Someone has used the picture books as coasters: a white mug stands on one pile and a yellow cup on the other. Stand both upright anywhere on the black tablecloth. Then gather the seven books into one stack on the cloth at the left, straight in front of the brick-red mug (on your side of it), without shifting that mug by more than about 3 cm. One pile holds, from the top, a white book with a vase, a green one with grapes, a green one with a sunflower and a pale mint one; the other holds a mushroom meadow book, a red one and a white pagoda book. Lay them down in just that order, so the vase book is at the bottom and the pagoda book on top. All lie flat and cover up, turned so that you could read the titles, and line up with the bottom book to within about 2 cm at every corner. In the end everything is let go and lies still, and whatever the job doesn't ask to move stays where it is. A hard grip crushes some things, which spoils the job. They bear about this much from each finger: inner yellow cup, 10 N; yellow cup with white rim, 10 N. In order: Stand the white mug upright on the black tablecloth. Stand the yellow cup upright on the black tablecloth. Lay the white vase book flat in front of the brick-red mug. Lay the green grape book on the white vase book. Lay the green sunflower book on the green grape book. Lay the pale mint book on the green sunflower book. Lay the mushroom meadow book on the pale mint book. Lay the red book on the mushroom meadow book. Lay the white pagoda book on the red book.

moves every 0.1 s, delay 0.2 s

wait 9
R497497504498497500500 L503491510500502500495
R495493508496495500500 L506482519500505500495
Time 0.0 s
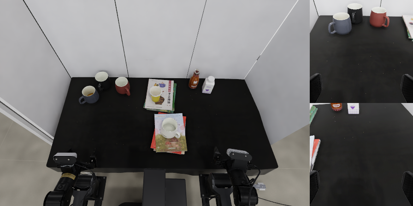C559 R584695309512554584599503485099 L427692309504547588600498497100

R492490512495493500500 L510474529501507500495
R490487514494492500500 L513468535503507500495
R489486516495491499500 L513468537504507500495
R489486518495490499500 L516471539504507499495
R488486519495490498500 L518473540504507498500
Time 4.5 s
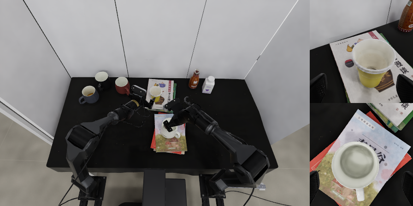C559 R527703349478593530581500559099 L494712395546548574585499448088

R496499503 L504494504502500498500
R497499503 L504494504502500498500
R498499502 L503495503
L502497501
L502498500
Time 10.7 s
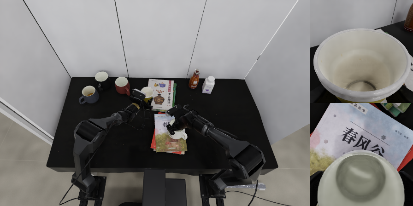C559 R533720351482594529585500553086 L494721398546542578586499450056

R515479510505507503490 L470494495502495499500
R516480510505507503490 L470495496502494499500
R518480511505508503490 L466496496502494499500
R524480512505510503490 L459496494502492499500
R516481510505507503490 L470497496502494499500
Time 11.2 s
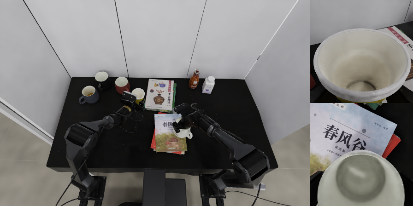C559 R541718352485594531590500544086 L480720394540542581590499456056

R516482510505507503490 L470497496502494499500
R519481510505508503490 L466497496502493499500
R524481511506509502490 L460497494502491499500
R516482510505507502490 L470497497502493499500
R516482510505507502490 L470498497502493500500
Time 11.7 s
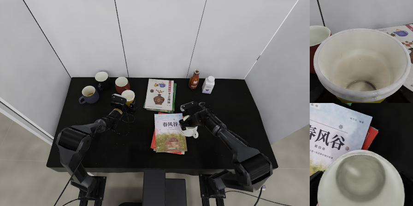C559 R551717353489594532594499533086 L466720391532542585594499465056

R519482511506508502490 L465498496502492500500
R525482512506509502490 L458499494502490500500
R517483511506507502490 L469499496502493499500
R518483511506507502490 L470499496502492499500
R520483511506507502490 L465498495502491500500
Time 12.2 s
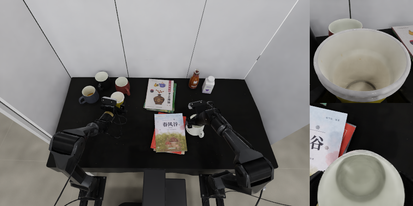C559 R559716354493594533597499523086 L453720389523542588597499475056

R525483512506509502490 L458499493502490500500
R517484510506506502490 L469499496502492500500
R517484510506506502490 L470499495502492500500
R519484511506507501490 L467499493502491500500
R524484512506508501490 L458500491502489500500
